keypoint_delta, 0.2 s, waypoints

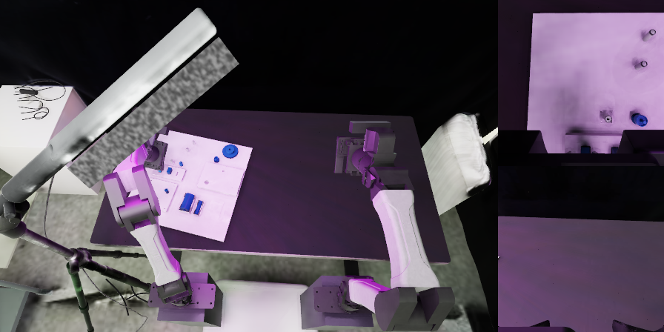R 282 759 440, 0 66 75, 100 0 -1, 73. L -353 970 548, 9 90 42, 97 2 -24, 24. Camera 998, -2 87 50, 100 2 0

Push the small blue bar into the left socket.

R500500500500501500500501500 L499468503508501495499503497
